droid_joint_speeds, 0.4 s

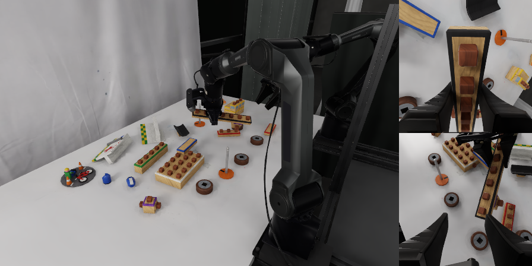R joints 35 68 -40 35 31 -48, 215 -71 195, 37 59 -71, 85 -53 0, 49. L joints -28 108 -79 -25 42 -49, 368 19 139, 25 -44 -86, 49 -71 50, 31. Camera -47 715 497, 50 -73 -47, -83 -56 0

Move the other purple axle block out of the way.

[-0.21, -0.11, 0.11, 0.93, -0.10, -0.72, 0.51, 0.27, -0.03, -0.04, 0.20, 0.22, 0.72, 1.00]
